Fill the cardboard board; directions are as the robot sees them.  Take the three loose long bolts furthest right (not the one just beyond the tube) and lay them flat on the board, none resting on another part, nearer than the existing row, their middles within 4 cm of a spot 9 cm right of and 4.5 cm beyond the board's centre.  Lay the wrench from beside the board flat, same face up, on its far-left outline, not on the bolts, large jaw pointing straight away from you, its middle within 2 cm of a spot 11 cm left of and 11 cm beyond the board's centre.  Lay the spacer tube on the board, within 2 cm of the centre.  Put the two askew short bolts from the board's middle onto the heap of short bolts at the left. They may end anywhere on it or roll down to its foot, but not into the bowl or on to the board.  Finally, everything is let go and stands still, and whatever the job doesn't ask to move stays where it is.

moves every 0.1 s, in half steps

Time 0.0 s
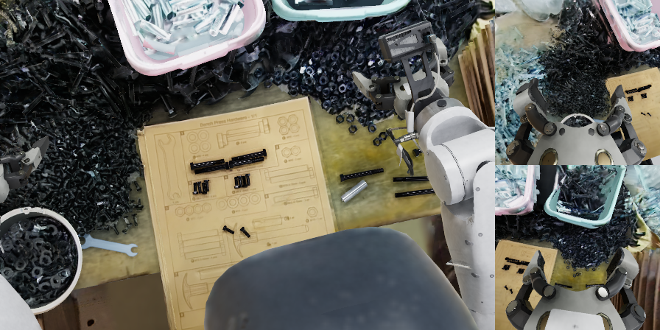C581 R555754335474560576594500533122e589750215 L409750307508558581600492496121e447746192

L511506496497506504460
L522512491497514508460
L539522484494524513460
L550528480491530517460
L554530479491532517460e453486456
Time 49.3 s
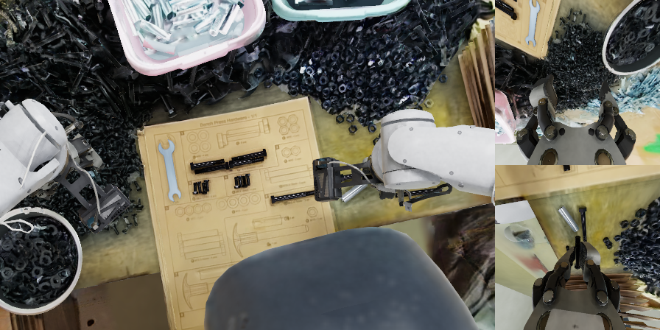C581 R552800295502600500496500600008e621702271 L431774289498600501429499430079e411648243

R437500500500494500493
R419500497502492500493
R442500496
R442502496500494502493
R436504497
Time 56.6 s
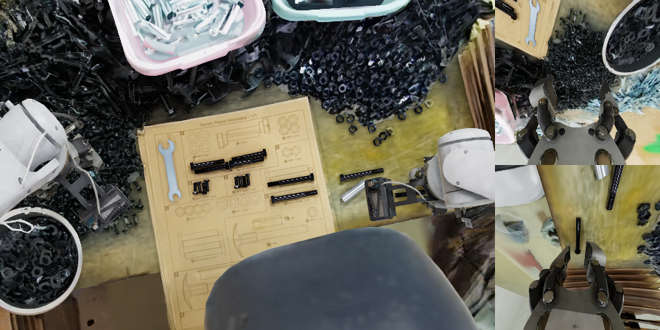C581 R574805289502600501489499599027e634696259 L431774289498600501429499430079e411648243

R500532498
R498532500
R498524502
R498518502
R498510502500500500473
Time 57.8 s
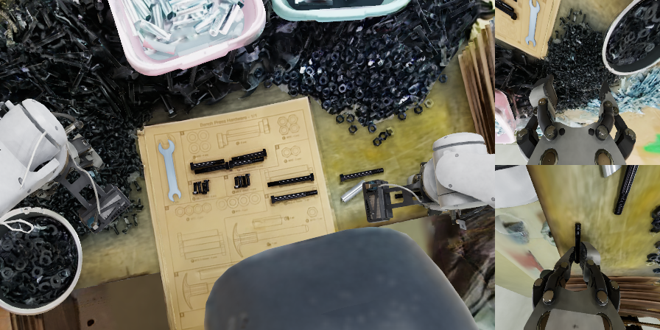C581 R574810289503600500490500599008e632698260 L431774289498600501429499430079e411648243

R498470502
R499458504
R499470506
R501486506
R502496502
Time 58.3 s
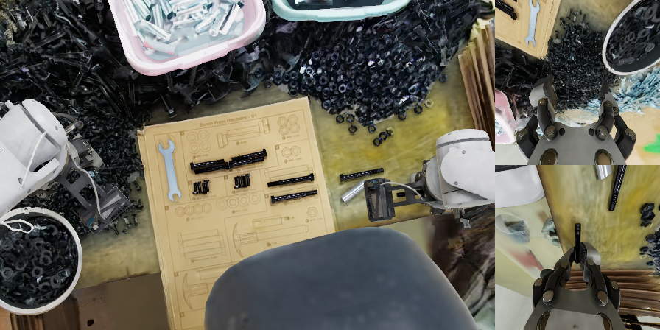C581 R574805289503600500490500599008e633696259 L431774289498600501429499430079e411648243

hold
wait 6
R488486502
R473472506
R447474514
R428484517502496502493
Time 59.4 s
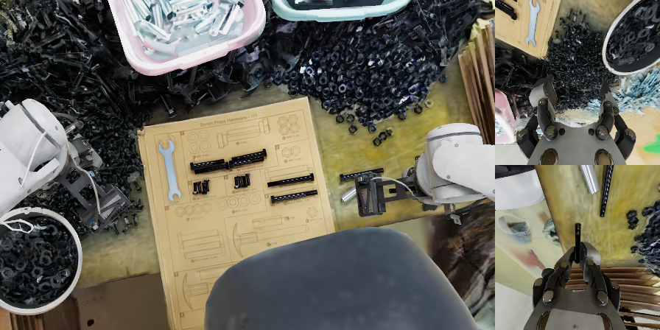C581 R568801290503600500490500600008e631696262 L431774289498600501429499430079e411648243

R427490514502494502493
R429496515
R424498516
R427500514
R427500514500496500493e448530532
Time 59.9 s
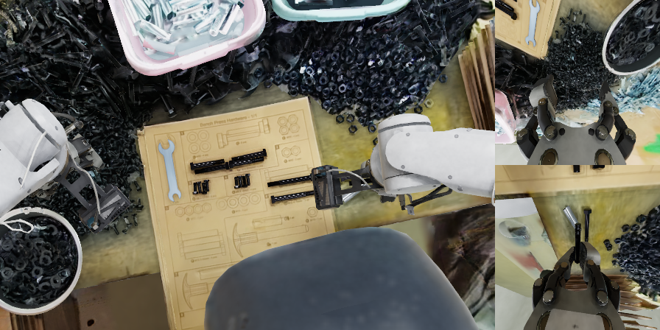C581 R551799294503600501489499599008e620700272 L431774289498600501429499430079e411648243

R425502514e444530531
R423504510500496502493
R425502510
R425502512
R427502510500496502493
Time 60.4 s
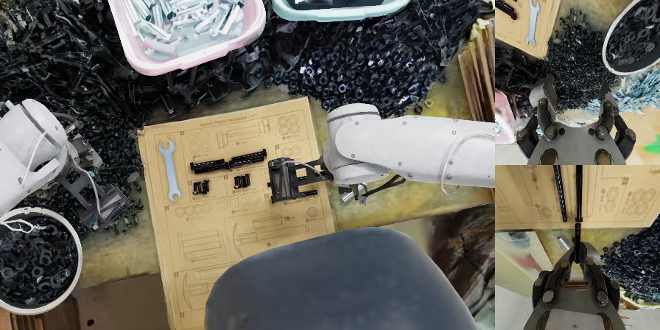C581 R533799297502600501487499599008e606706279 L431774289498600501429499430079e411648243

R427506510
R429510511
R432510509500496500493
R455506505
R467514501
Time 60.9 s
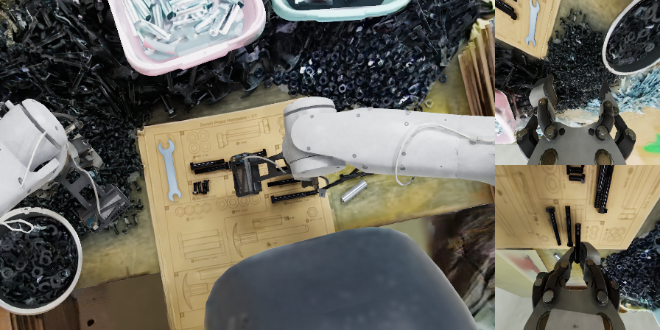C581 R519801300502600501485499599008e593709283 L431774289498600501429499430079e411648243

R475524502
R476524500
R480520501e473500506
R488518498e481498505
R496516501
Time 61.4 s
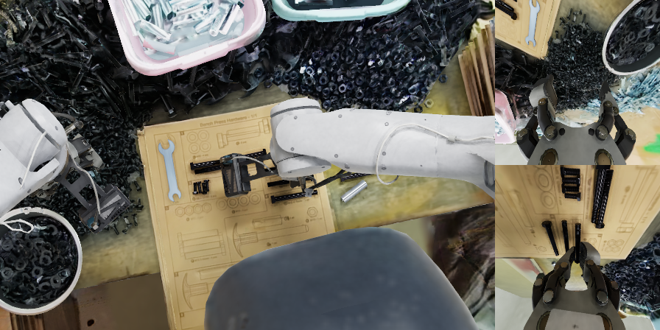C581 R515806300502600501485500599008e588710283 L431774289498600501429499430079e411648243

R498516500
R498518498
R499518496
R498516498
R498510498500498500514
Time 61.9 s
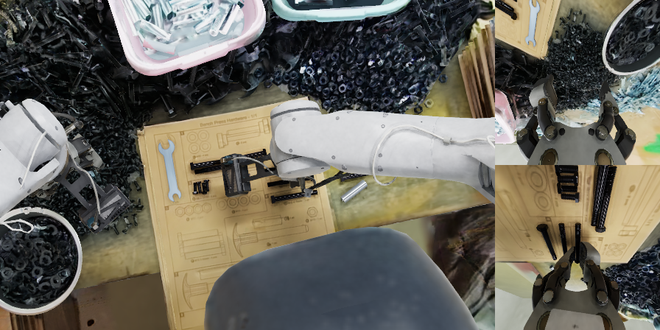C581 R515809301502600501485499599008e587711283 L431774289498600501429499430079e411648243

R496506497500498500512
R496504497500500500510
R498504498
R498504498
hold
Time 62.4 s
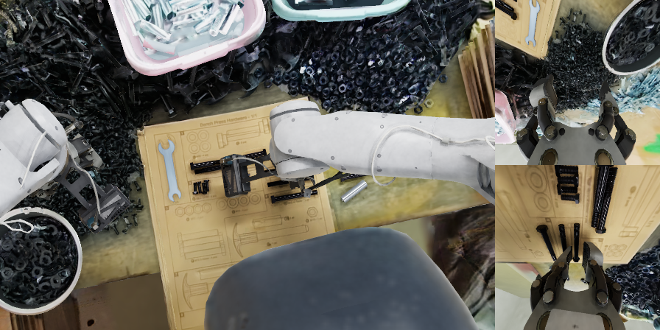C581 R515809301502600501485499599019e587711283 L431774289498600501429499430079e411648243

hold
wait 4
R502480500
R502460498
R526450492500486500500
R550452482502472500500
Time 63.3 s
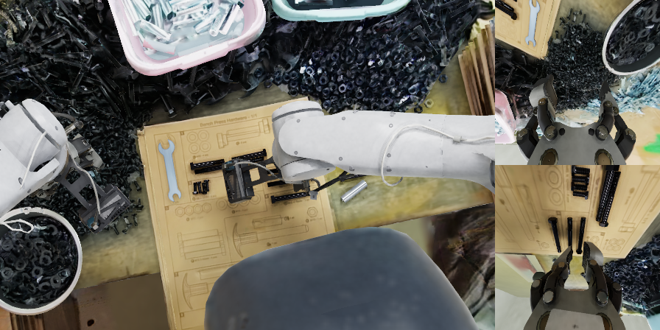C581 R517802298502600501477500597019e591708283 L431774289498600501429499430079e411648243

R569472477502470500508
R573486474500472500508
R554494483500482498505
R547498483500484498500
R546500481500480500500
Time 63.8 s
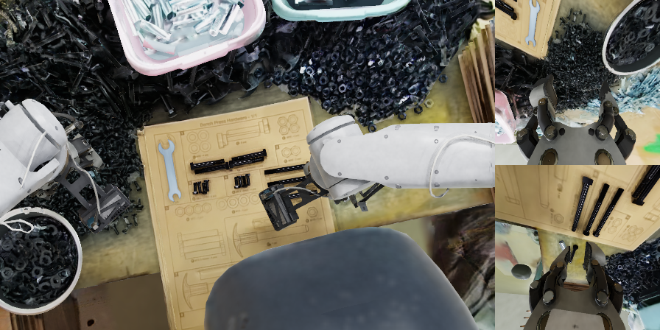C581 R529800292502600502458499591026e603704281 L431774289498600501429499430079e411648243

R550502480498482500500
R532500489500490500500
R523504494500492500500
R520508491500490500500
R522510491500492500500
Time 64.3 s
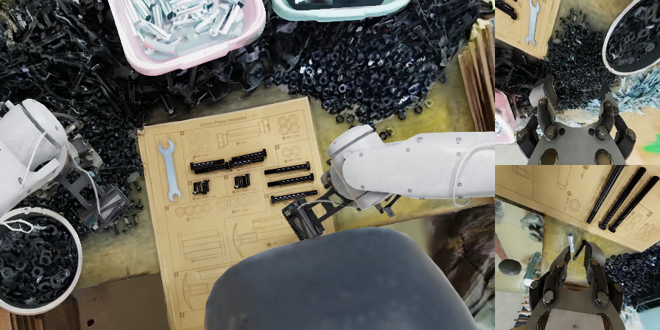C581 R537801289501600502447499585026e610702279 L431774289498600501429499430079e411648243

R518510491498494500500
R517508493498494498500
R515508494
R515508494500496500500
R515506492500494500500
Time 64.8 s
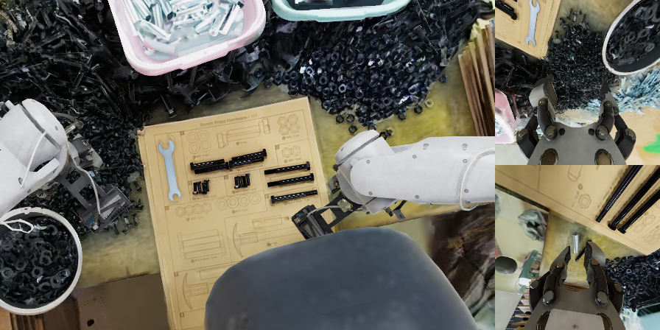C581 R540803287502600502443499582026e611702278 L431774289498600501429499430079e411648243

R511504494
R507502495
hold
hold
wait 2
R506512501
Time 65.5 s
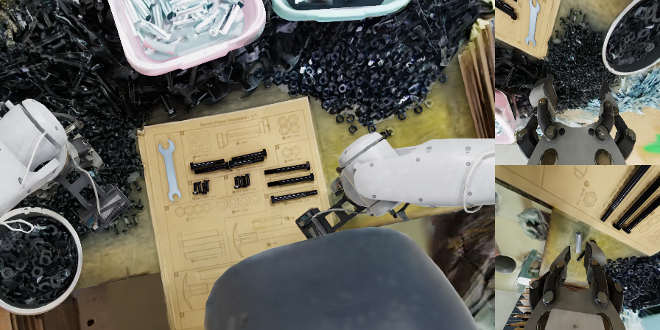C581 R541804286502600502441499581026e612702277 L431774289498600501429499430079e411648243

R510526502
R510532500
R504532499
R498524500
R498518500
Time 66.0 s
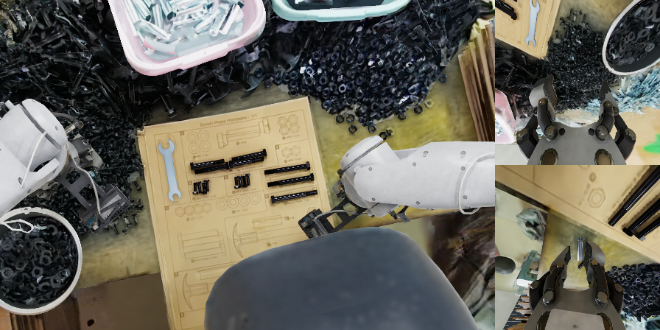C581 R543811287502600502442500581026e612705276 L431774289498600501429499430079e411648243

R498510500500500500475
R498504500500500500475
R498500500500500500485
R498500500500500500488
R498500500500500500488
R500500500500500500488
R500492500
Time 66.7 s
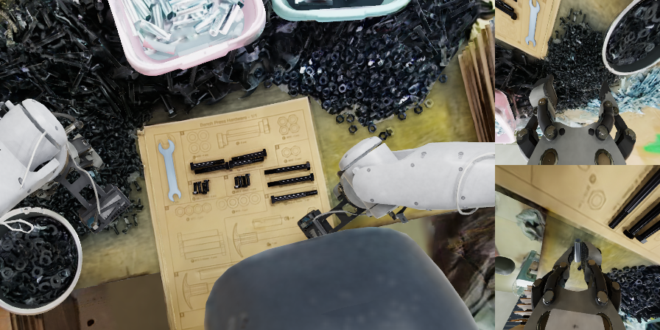C581 R543812286502600502441499581013e611705277 L431774289498600501429499430079e411648243

R500484500
R500468502
R501458504
R499470508
R499488506
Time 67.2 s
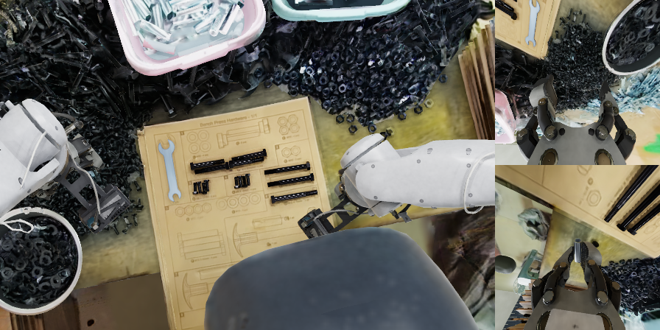C581 R543806286502600502441500581013e613703277 L431774289498600501429499430079e411648243

R502496502
R502496502
R502498502
R502498502
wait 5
R486484498500506500490
R474468496500512500490
R444472493502514502490
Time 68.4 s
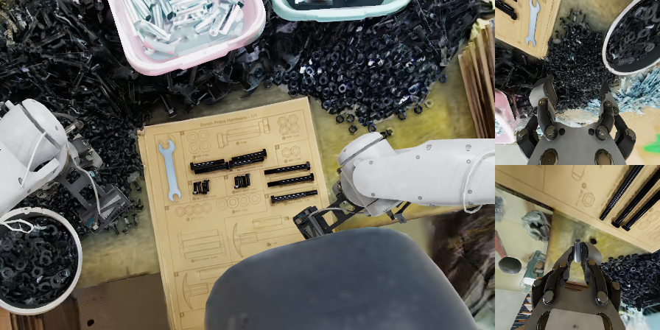C581 R540802286503600502447500585013e611702278 L431774289498600501429499430079e411648243

R429482488502514502490
R424488481500514502490
R426496484498514502490
R424500483498514502490
R426502484500516500490
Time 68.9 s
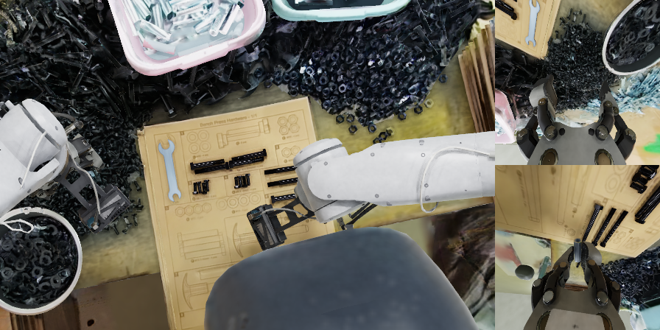C581 R523800284502600502461499592013e598707282 L431774289498600501429499430079e411648243

R424502481500516500490
R422502479500514502490
R424502479500514502490
R424506479498516500490
R424508481498516500490
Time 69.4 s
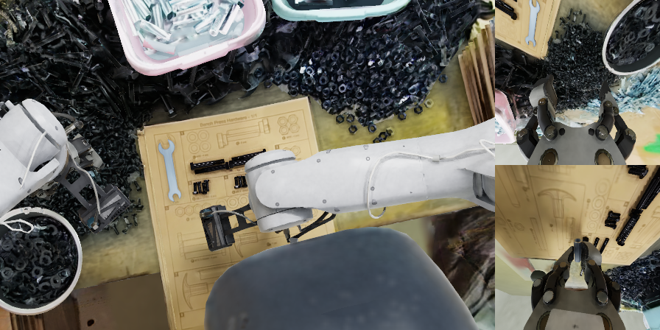C581 R505800281503600502475499597013e583712283 L431774289498600501429499430079e411648243

R430508482500514502490e431502503
R454506486500508502490e450490506
R471514493500504500490
R474522496500506500490
R475524492
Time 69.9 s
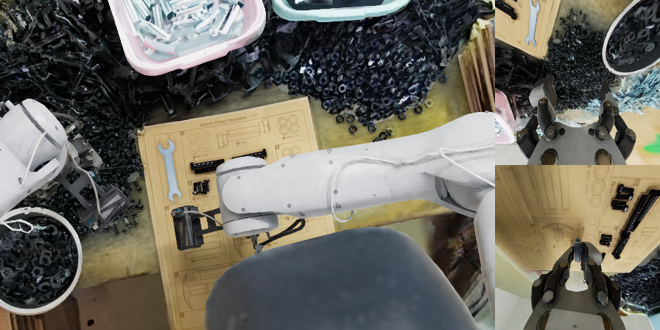C581 R496803279502600501483499599013e572713283 L431774289498600501429499430079e411648243

R479520490500504500490
R489518494e478494500
R495518495e481490503
R500516502
R498516500
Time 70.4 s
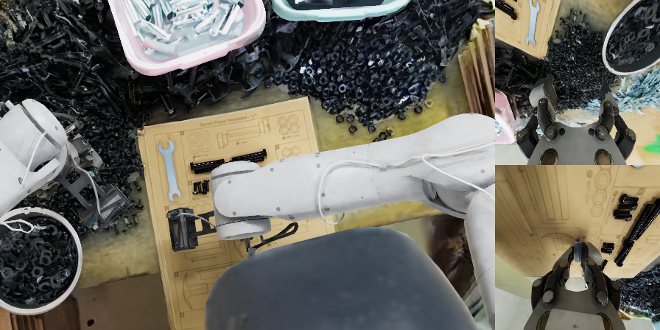C581 R494807279502600501485499599013e568713283 L431774289498600501429499430079e411648243

R498516498
R499516496
R499510496500498500514
R497504495500498500513
R496502497500500500511
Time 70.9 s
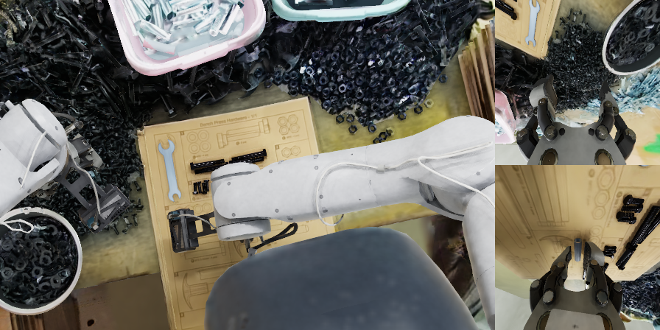C581 R494809279502600501484499599024e568713282 L431774289498600501429499430079e411648243

R498502498
hold
R498502498
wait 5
R500476500
R502452500
R530428513
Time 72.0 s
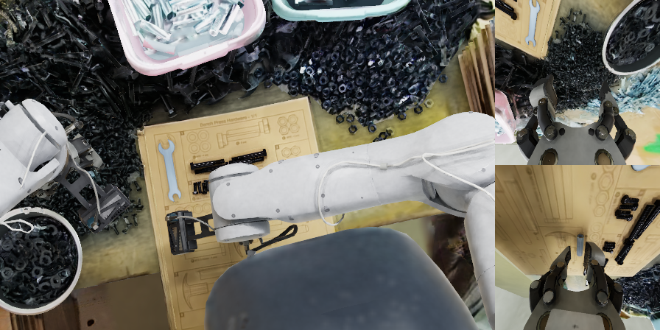C581 R495803277502600501484500599025e570711284 L431774289498600501429499430079e411648243

R561416524
R586422534500500500540
R595432538500500500540e599434516
R603436539502500500540e602430507
R603436539502500500525
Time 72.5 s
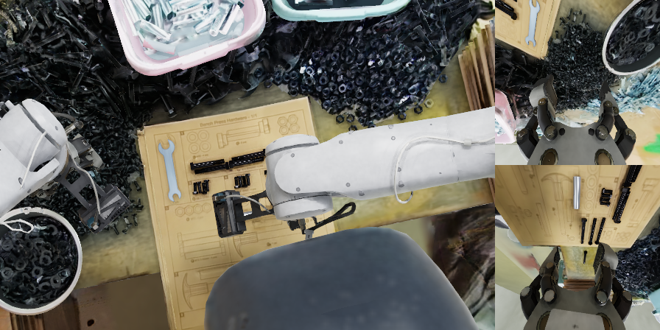C581 R515786284502600500482500598072e592697287 L431774289498600501429499430079e411648243

R604438535502500500513
R604438535502500498505
R604436535
R602436535
R602436535
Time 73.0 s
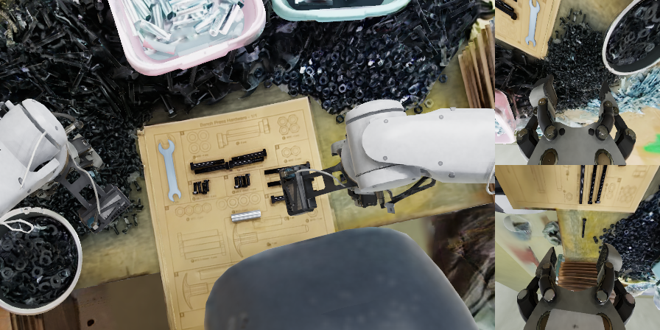C581 R540771291503600500480500598080e616686279 L431774289498600501429499430079e411648243

R602436535502502502500e588454433
R561460524e552468458
R522484512
hold
hold
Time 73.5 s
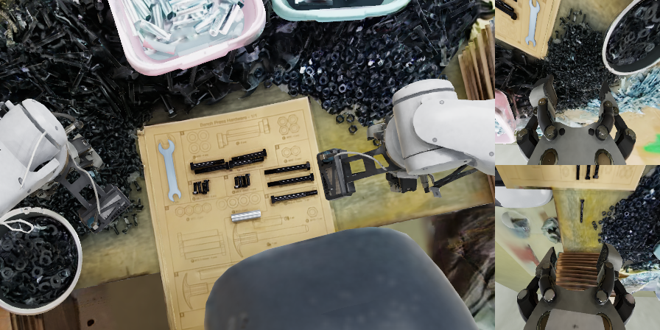C581 R551765295502600501481499598080e626680271 L431774289498600501429499430079e411648243

hold
hold
hold
hold
hold
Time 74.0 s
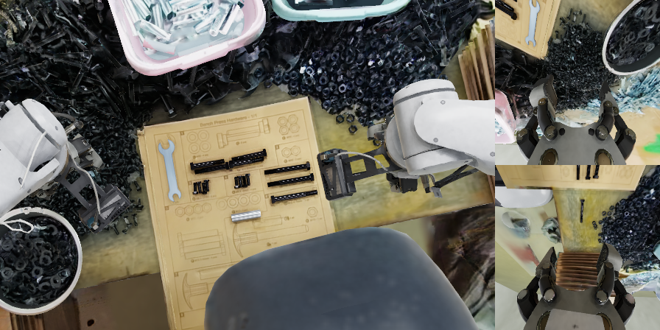C581 R551764295502600501481499598080e626680271 L431774289498600501429499430079e411648243

hold
hold
hold
hold
hold
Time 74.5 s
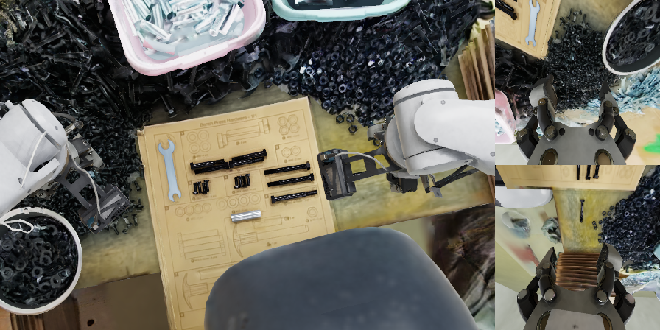C581 R551764295502600501481499598080e626680271 L431774289498600501429499430079e411648243

done
